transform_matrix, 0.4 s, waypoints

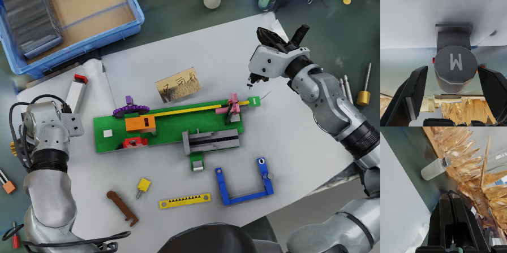R 407 -225 169, 90 23 -36, 43 -49 76, 0. L 353 306 56, -2 50 -87, -100 -1 1, 59. Camera 155 4 824, 17 -5 -98, -30 -95 0
right matrix: -0.002 0.428 0.904 0.407 0.842 -0.486 0.233 -0.225 0.539 0.762 -0.360 0.169; gripper: 0.000
left matrix: 0.007 -1.000 -0.016 0.353 -0.867 -0.014 0.498 0.306 -0.498 0.011 -0.867 0.056; gripper: 0.059

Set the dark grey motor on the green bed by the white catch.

right matrix: -0.002 0.428 0.904 0.407 0.843 -0.486 0.232 -0.225 0.538 0.762 -0.360 0.169
left matrix: 0.009 -1.000 -0.009 0.353 -0.869 -0.012 0.495 0.304 -0.496 0.003 -0.869 0.055; gripper: 0.017
